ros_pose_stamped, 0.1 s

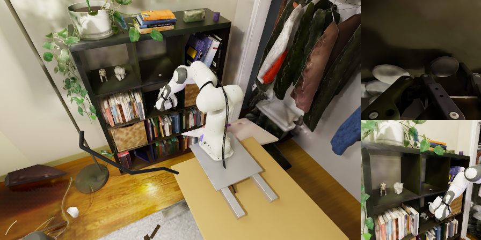R 712 148 19, 46 22 -86, -42 91 1, 40. Camera -646 505 1211, 65 -29 -70, -40 -92 0
pose: {position: {x: 0.7120, y: 0.1480, z: 0.0193}, orientation: {x: -0.207, y: 0.942, z: 0.060, w: 0.258}}
gripper: {position: 0.0398}

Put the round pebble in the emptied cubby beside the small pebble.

pose: {position: {x: 0.7135, y: 0.1498, z: 0.0113}, orientation: {x: -0.203, y: 0.941, z: 0.059, w: 0.264}}
gripper: {position: 0.0002}
